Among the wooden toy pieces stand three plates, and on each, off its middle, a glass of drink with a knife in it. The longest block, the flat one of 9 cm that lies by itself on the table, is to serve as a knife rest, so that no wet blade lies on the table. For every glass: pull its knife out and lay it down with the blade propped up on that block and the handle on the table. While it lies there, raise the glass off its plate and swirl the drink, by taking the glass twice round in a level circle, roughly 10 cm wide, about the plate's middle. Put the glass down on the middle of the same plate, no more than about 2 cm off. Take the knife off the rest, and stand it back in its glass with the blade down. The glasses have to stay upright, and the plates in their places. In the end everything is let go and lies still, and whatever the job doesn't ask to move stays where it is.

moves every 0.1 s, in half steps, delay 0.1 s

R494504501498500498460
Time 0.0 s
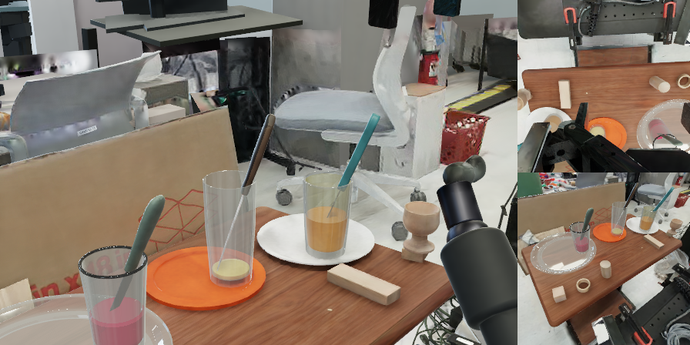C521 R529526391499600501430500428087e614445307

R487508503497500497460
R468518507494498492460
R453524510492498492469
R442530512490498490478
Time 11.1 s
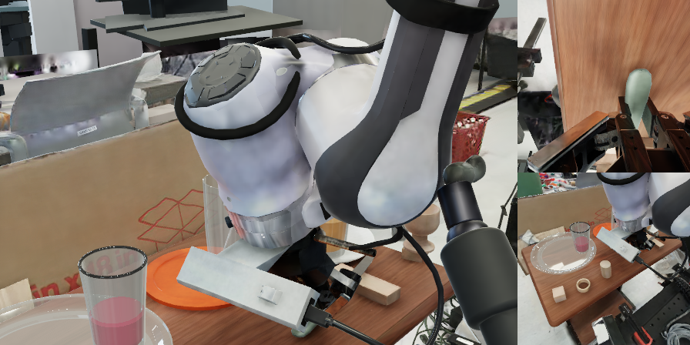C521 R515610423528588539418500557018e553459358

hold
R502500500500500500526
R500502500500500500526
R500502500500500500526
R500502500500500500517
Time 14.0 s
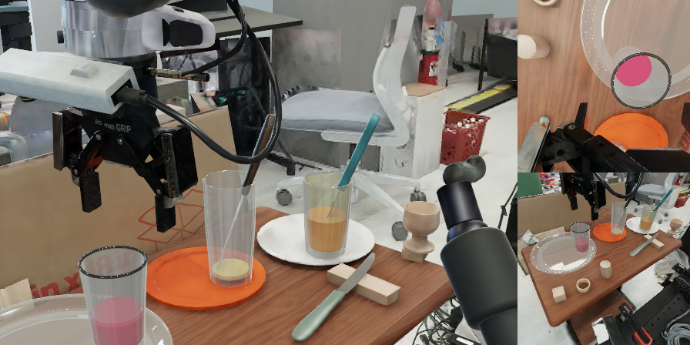C521 R465576408500600502413499549088e557455355

R484500497496500501500
R486500497
R486500497
R492500498
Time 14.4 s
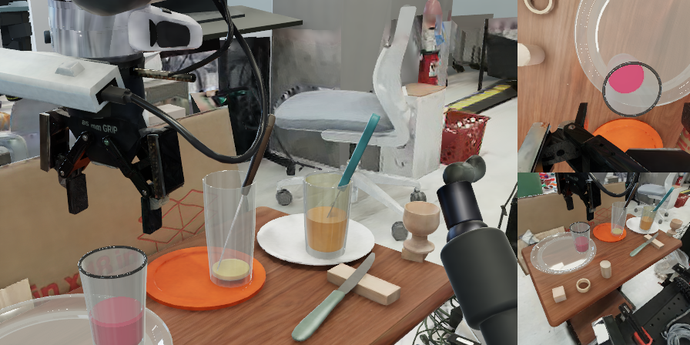C521 R462577408500600500413500549088e556457356

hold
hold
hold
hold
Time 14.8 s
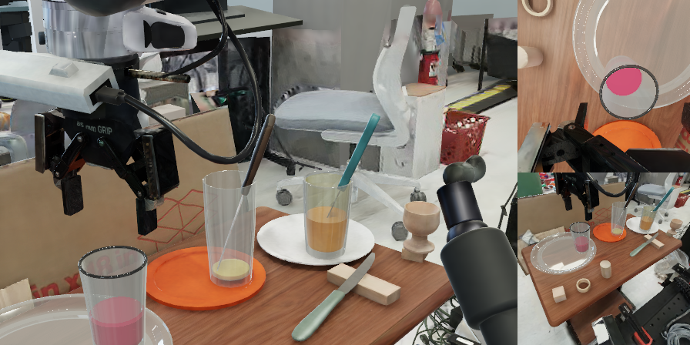C521 R461577408500600500413500549088e555457357

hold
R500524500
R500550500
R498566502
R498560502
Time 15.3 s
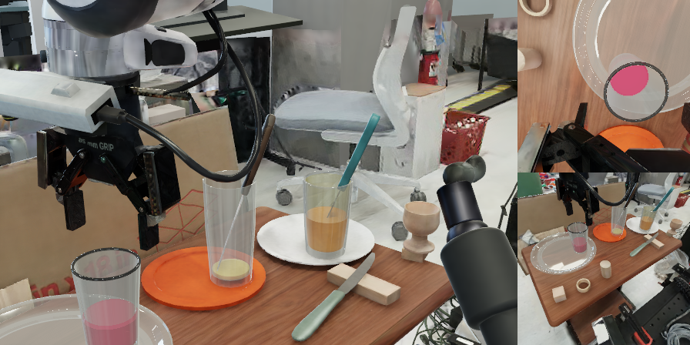C521 R462585408500600499413501548088e553459358

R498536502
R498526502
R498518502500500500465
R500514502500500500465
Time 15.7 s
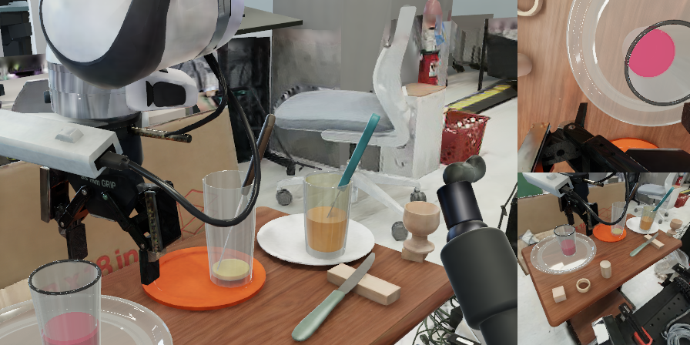C521 R462591408500600499413501549085e551462360

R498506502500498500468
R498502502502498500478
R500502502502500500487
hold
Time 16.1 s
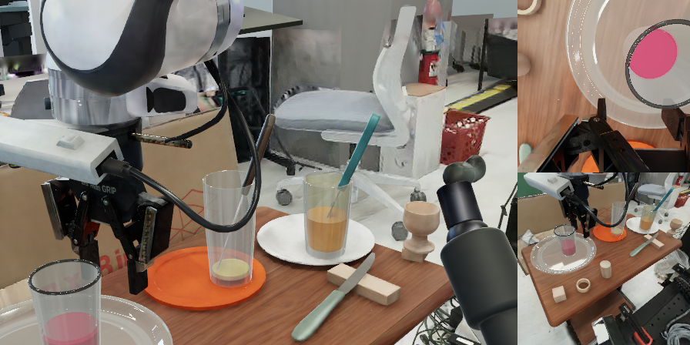C521 R461591408500600500412500548053e550463360

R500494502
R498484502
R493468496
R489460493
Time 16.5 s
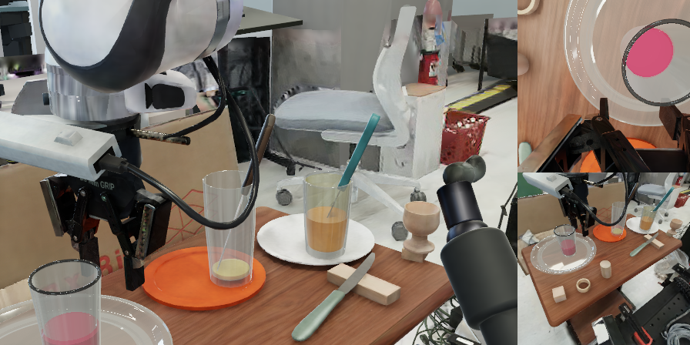C521 R461588408500600500412500548053e551462360

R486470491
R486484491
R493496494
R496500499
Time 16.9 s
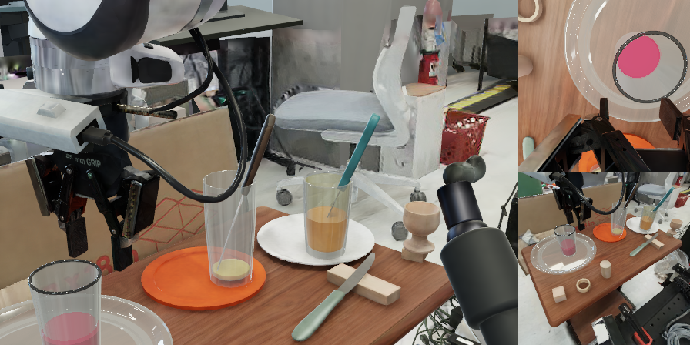C521 R458584406500600500412500548053e551461358

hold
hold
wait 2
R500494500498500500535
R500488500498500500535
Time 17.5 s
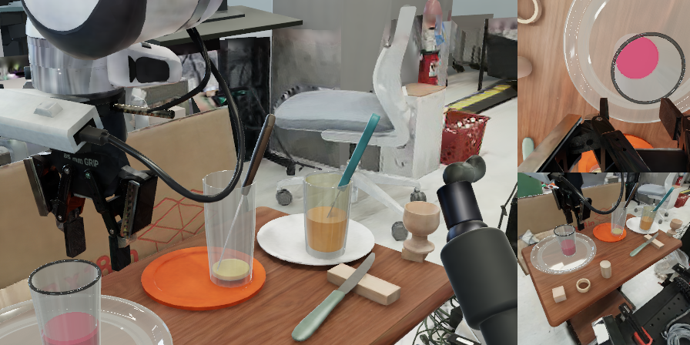C521 R458584407500600500412500548056e551461358

R495480497500500500532
R492476492502500500523
R485478484502500498514
R483482484502500498505
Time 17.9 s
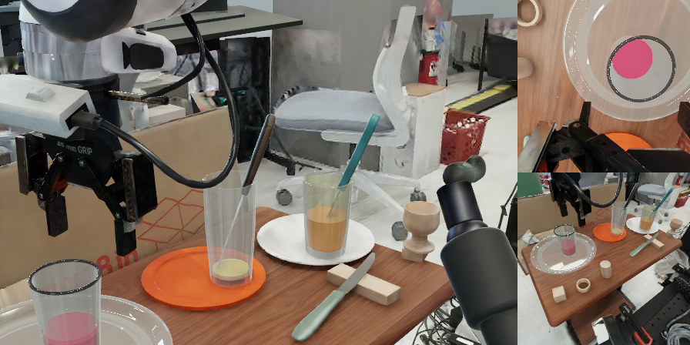C521 R456580405500600500412500548088e551460357

R485488484
R490494490
R492496492
R490496492
